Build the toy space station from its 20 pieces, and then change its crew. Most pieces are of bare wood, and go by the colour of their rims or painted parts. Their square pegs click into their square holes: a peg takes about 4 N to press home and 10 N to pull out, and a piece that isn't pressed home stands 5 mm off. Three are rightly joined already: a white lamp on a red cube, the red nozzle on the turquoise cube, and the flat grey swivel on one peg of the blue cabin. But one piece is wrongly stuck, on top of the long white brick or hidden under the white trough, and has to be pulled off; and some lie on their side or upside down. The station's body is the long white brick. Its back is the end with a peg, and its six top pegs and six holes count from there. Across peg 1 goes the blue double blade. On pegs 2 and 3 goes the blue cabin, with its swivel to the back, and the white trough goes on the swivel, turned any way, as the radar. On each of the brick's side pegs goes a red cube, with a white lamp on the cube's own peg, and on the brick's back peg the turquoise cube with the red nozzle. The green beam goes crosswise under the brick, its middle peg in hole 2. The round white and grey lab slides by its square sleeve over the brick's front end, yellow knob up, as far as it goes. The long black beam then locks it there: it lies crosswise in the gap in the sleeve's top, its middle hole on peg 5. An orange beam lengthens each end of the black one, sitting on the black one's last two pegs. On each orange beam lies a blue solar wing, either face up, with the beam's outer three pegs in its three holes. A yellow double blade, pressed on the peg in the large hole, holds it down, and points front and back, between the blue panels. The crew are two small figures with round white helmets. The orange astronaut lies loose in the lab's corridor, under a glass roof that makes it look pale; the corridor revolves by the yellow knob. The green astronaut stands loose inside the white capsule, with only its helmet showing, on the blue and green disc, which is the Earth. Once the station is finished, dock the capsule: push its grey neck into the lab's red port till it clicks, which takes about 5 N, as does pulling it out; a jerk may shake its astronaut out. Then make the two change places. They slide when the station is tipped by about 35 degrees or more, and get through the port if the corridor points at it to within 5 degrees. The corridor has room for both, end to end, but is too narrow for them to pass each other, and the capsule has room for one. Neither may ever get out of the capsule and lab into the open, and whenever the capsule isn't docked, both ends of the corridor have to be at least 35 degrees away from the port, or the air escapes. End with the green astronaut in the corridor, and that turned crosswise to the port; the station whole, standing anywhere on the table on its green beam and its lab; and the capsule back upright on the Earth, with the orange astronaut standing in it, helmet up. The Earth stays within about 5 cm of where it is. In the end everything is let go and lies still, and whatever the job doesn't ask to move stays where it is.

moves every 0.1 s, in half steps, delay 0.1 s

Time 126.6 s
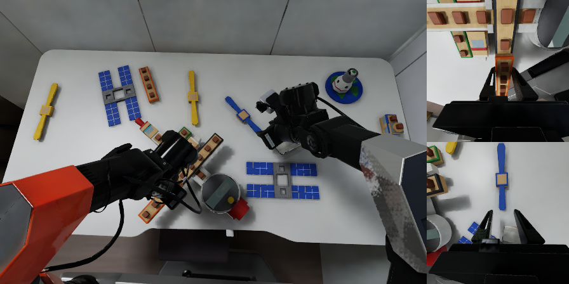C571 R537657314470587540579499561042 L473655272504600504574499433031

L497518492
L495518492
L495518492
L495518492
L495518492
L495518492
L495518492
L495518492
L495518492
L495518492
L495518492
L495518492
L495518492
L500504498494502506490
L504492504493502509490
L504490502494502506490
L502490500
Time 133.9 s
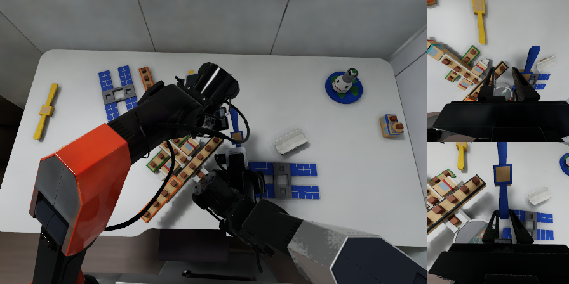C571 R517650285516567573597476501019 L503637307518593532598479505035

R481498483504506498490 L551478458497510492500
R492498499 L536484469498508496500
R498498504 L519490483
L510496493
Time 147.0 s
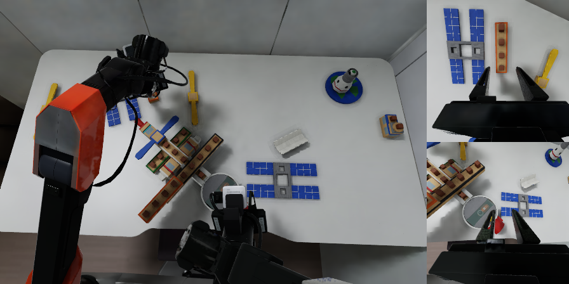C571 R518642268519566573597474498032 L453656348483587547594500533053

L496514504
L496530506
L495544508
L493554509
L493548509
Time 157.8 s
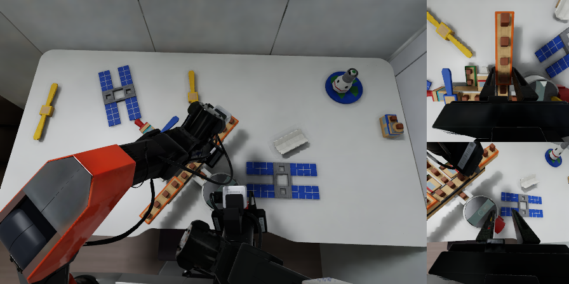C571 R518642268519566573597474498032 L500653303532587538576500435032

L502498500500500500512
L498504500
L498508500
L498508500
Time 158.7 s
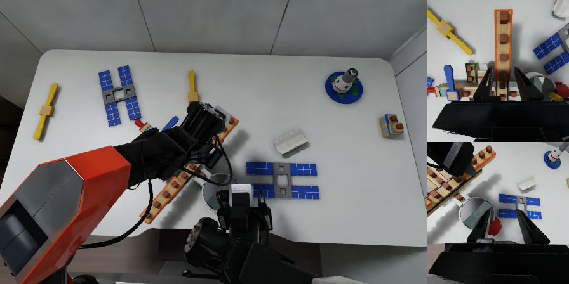C571 R524643271517564575597475499053 L499649301531588536576500435044

R623512539505504508500 L495436492
R631510539507506508500 L498450496
R635510540507506508500 L500472498
R635512538507504508500 L500488500
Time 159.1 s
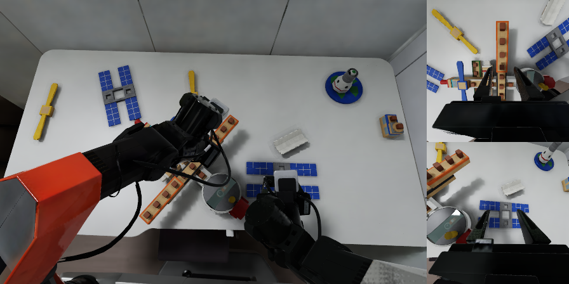C571 R547645279513562577598480499053 L498640300532587538576500435044

R641512540507506508500
R645514540507506508500
R650514543507508508500
R651518541505510508500
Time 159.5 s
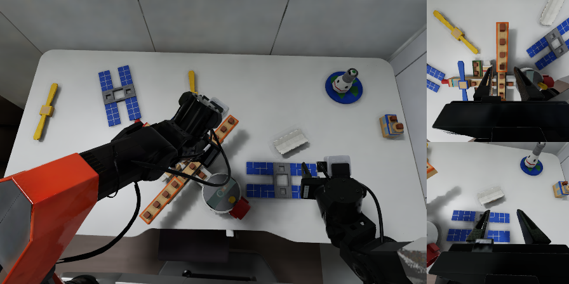C571 R571646288508558581599487499053 L498639300532587537576500435044

R652516543505510508500
R650516543507508508500
R650512545509508507500
R650512547507506508500
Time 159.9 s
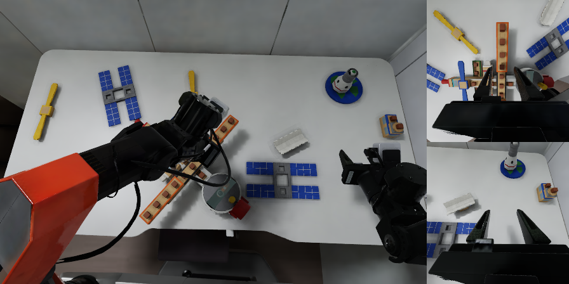C571 R598649297506555583600493498053 L498639300532587538576500435044

R646512546506506506500
R642510546506506506500
R619510537506504506500
R601506533506504506500
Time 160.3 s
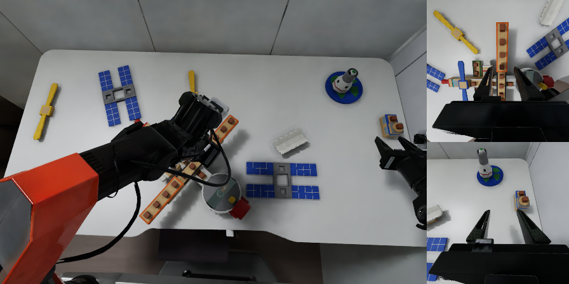C571 R623650305505552585600498496053 L498639300532587538576500435044

R568506523504502504500
R547504519
R523502508
R510500503
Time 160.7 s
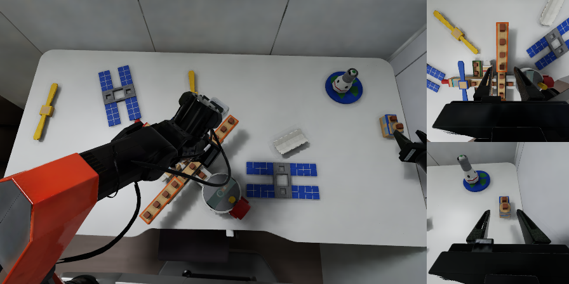C571 R633651309505550586600499495053 L498639300532587538576500435044

hold
hold
hold
hold
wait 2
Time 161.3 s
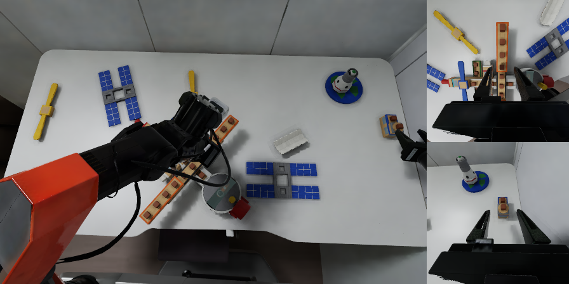C571 R633651309505550586600499495053 L498639300532587538576500435044

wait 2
R501514508
R499524516
R500538522
R498540524
R500536522
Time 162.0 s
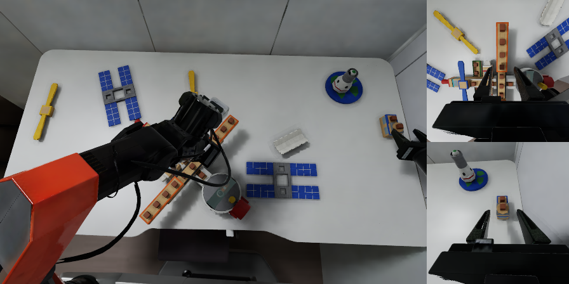C571 R634657312504550586600500495053 L498639300532587538576500435044

R499530520
R499518518
R499514514
R499508510
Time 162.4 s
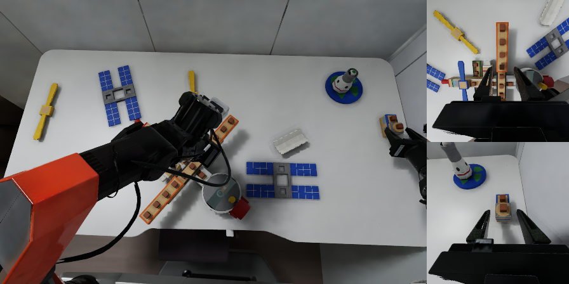C571 R634662315504551586600500496053 L498639300532587538576500435044

R498506506
R498502504500500500460
R498500504500500500460
R498498502500500500461
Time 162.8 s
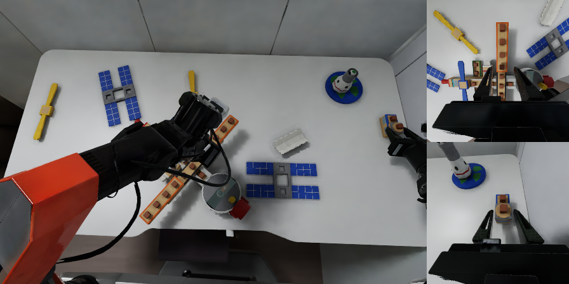C571 R634662315504550586600500496031 L498639300532587538576500435044

R498498502502500500471
R498498502502500500471
R498500500500500500471
hold
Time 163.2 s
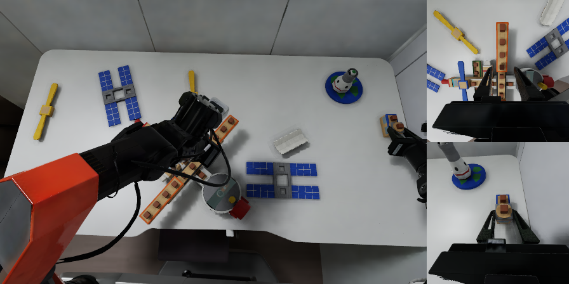C571 R634662315504550586600500496031 L498639300532587538576500435044

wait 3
R502478502 L500500500500500500508
R504456502502500500490 L500500500500500500508
R482432497504486498490
R459424491504474496490
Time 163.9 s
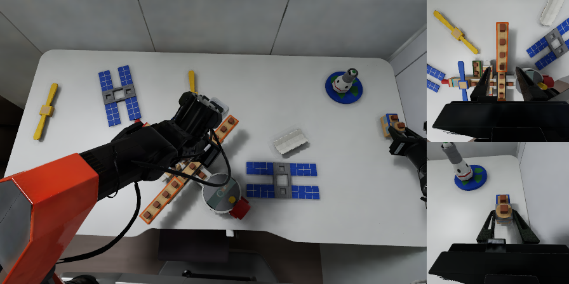C571 R632657315501551586600500499031 L498639300532587538576500435051

R414438478500452498490
R379456469498436498490
R365476462496432498490
R359482460496432498490
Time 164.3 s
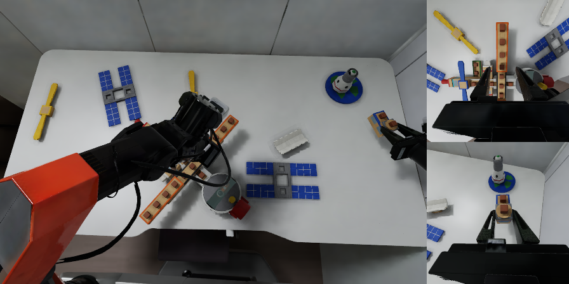C571 R611648310468552579592497539031 L498639300532587538576500435051

R359486460496430498490
R359488460496430500490
R359488464496430500490 L516504493502510496500
R359492464496430498490 L529508486505518490500
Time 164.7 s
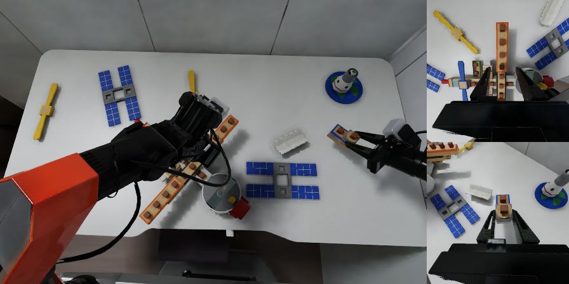C571 R583648301436556552562498578031 L499639300533587538575500434051

R361492466496432498490 L552516470509534481500
R363496464494432500490 L567522459510548477500
R369500465494434500490 L577526452512552473500
R375500467494438500490 L581528454514554471500
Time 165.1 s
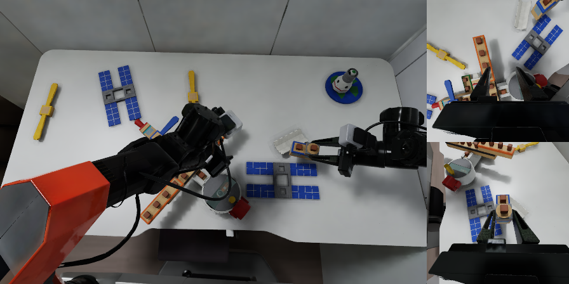C571 R557647293420558515519500598031 L512640293558575531551496414051

R392500472496446498490 L569528459510548477500
R408500477496454498490 L558532464507538483500
R435500485498468498490 L540526475505526488500
R455500491498478500490 L527522482503518492500
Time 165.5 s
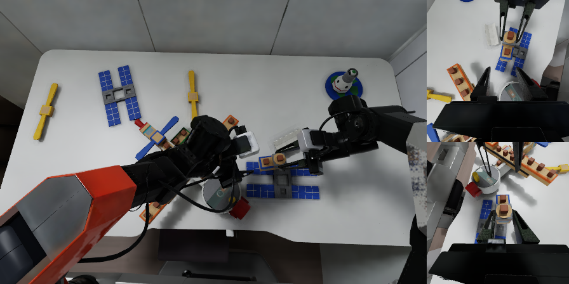C571 R537647287420559486485503599031 L525643286576563517523498403051

R478498496500488500490 L511516491502510498500
R494498502 L504510496
L500506498
L500506498
